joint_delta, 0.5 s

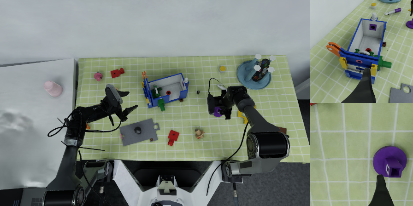R joints 4 95 -54 1 52 -90, 287 -279 69, 2 -2 -100, 100 4 2, 38. L joints 2 64 -46 -62 55 89, 270 144 253, 46 -70 -54, -85 -52 -5, 64. Camera -4 -1 999, 33 5 -94, 0 -100 -6

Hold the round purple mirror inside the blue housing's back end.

R505537521500446511501 L500500500500500500501
